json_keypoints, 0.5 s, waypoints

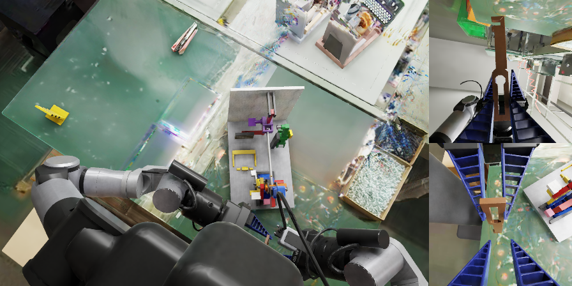R 197 -129 191, -21 52 -83, 98 12 -17, 32. L 191 -86 221, 6 -95 -31, 97 13 -19, 24. Camera 118 25 1130, 24 15 -96, 53 -85 0
{"right": {"points": [221.9, -191.6, 290.1, 171.2, -132.4, 195.2, 222.4, -126.3, 186.1]}, "left": {"points": [183.4, 27.9, 258.5, 212.2, -83.2, 217.4, 169.7, -88.8, 225.6]}}

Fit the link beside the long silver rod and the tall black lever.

{"right": {"points": [210.1, -170.2, 258.3, 157.1, -111.9, 163.9, 209.1, -105.1, 154.0]}, "left": {"points": [183.6, 27.3, 259.0, 201.1, -85.4, 220.3, 181.6, -87.9, 224.0]}}
